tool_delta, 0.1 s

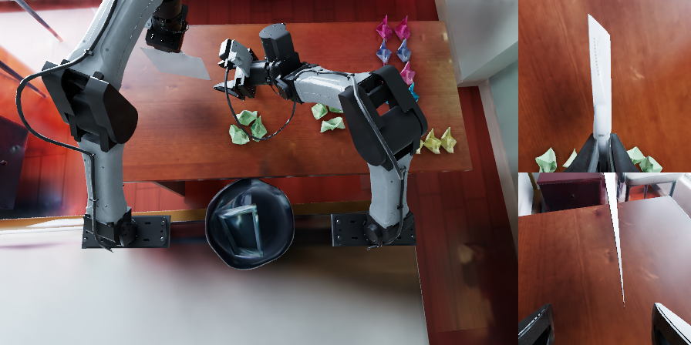R -76 731 385, -89 43 14, 16 1 99, 62. L -186 646 414, -20 98 5, 18 -1 98, 8. Camera 867, 3 98 18, 100 -3 0

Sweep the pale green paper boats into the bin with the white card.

R511505524498501500494 L501495500502500500492
